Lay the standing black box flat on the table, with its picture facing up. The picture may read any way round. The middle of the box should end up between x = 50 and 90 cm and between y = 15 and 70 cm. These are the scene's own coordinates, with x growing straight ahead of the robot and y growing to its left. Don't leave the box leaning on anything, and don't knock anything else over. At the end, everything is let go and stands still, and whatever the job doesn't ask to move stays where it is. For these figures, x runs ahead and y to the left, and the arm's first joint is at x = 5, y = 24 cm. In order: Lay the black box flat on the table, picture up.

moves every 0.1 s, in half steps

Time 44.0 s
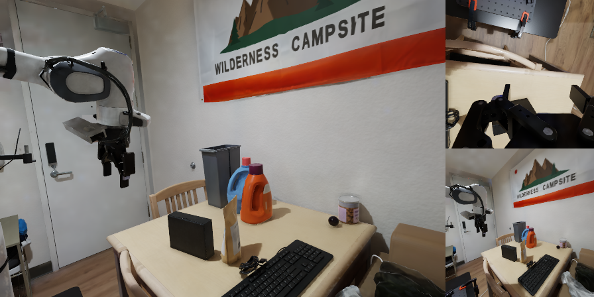C507 R421542408479596516423474558087e347475316

R510504516497510500500
R521508532496520501500
R541518561492536503500
R554524585490550504500
R568534604487560507500
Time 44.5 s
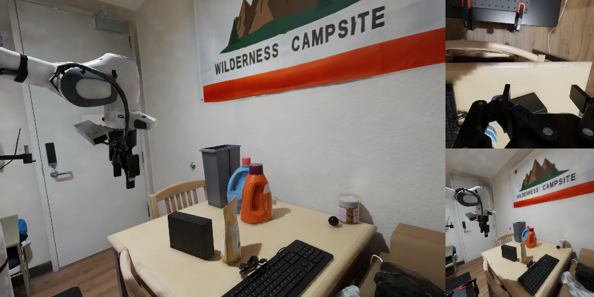C507 R424544413482597517431475568087e349472320

R578540614484564507500
R584550617483566509500
R585556621484568510500
R585564621484568510500
R584566620484570510500
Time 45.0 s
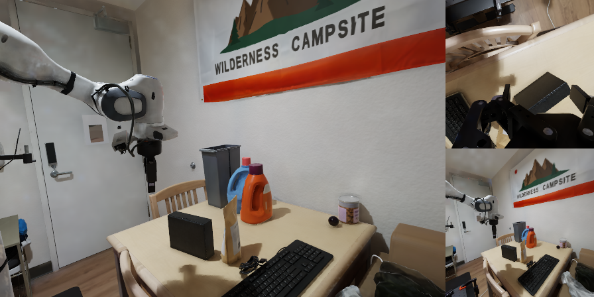C507 R438555434486598515469482593087e364463342

R581570617486570509500
R578572617487570510500
R571570604489564509500
R565564596489558509500
R555554578490550507500
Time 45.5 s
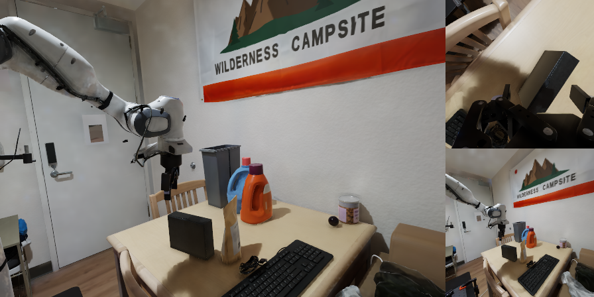C507 R449569452487598512508489599087e381463360

R548542562490542504500
R536524541493528501500
R526510525494516500500
R517498514499508499500
R514494508499506499500
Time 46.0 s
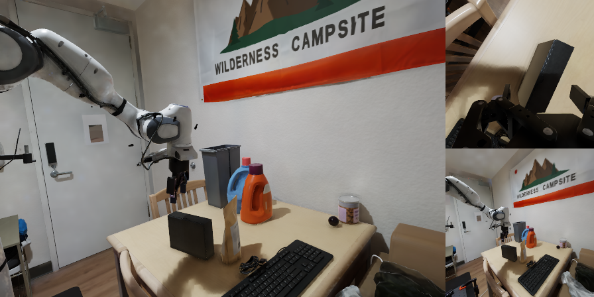C507 R453574458486598511522492597087e388465368

R511492506
R510494504
R508496503
R504500501
hold
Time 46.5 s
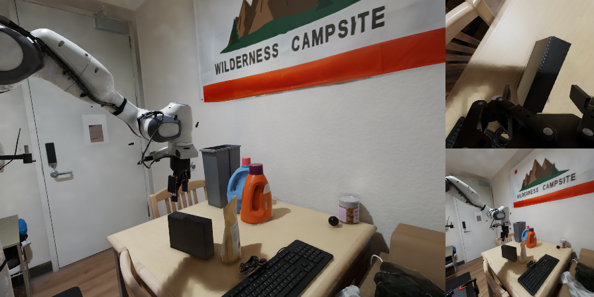C507 R455573459488599511524492597087e388465368

hold
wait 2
R497498497
R497498497
R497498497
hold
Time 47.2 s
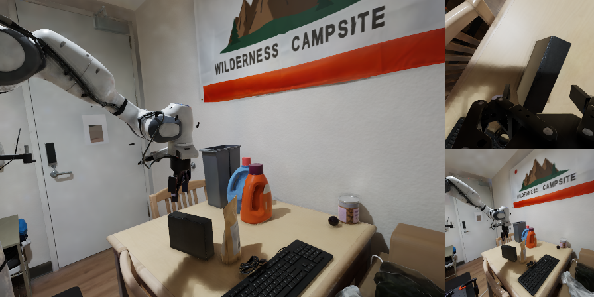C507 R455573459487599511524492597087e388465368

hold
hold
R513510510499504499500
R527522524497508500500
R535540532496522501500
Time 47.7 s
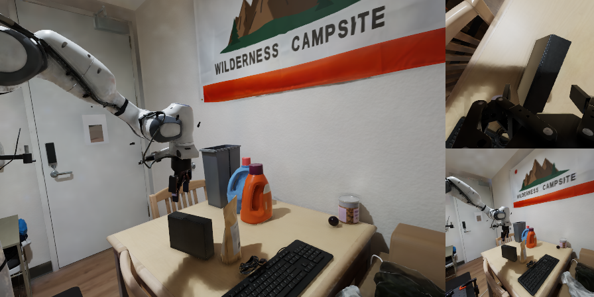C507 R456574459488599510526493596087e390465370

R540558542494534503500
R534572539492544503500
R528578537493548501500
R519586532494540500500
R510584530496532499500
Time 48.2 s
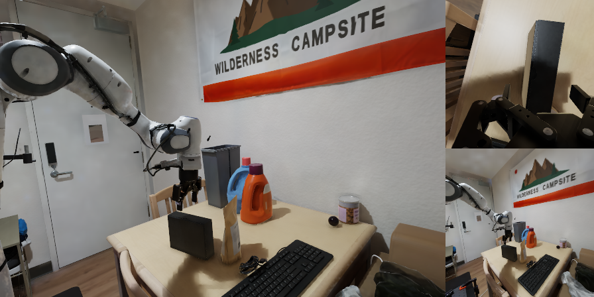C507 R460586463487599508550500587087e397470377

R506572525497522497500
R504562521500514497500
R504552518501508496500
R504544516
R504538513
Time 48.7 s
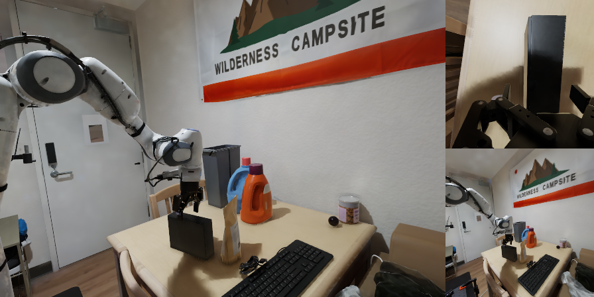C507 R460597466487599507556502583087e401473382

R504530510
R503526508
R503524508
R501524507
R501526507
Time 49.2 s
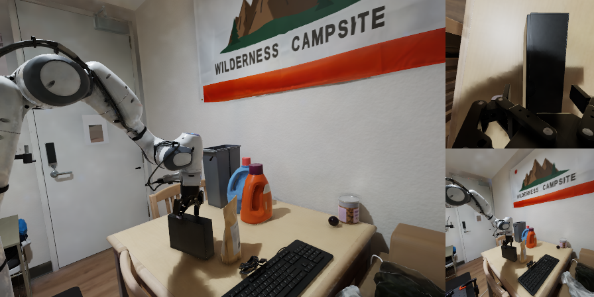C507 R460600466487599507556502583087e403474383

R501528507
R500522506
R501516504
R501510504
R501508504
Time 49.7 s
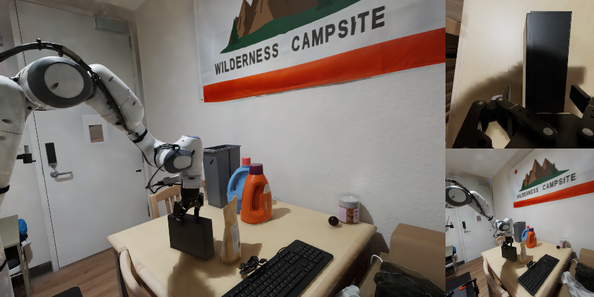C507 R459602467487599507556502583087e404475384

R501508504
R500508503
R499506499
hold
hold
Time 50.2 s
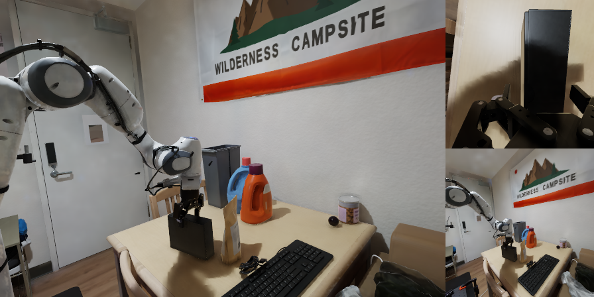C507 R460604467489599508556500583087e403475385

hold
hold
R499496501
R497496500
R497496500
R497496500
R497496500
R497496500
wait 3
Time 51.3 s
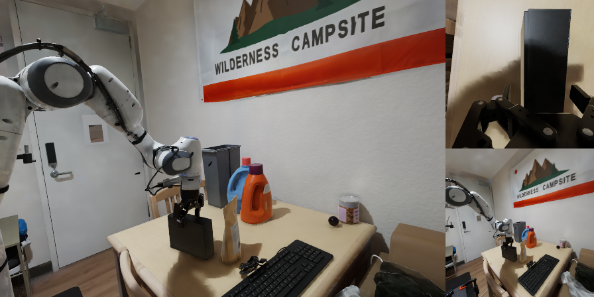C507 R460603467489599508557500582087e403475385

hold
R497500500500498500460
R497500500499498501460
R499502499499498501460
R499502499499498501460
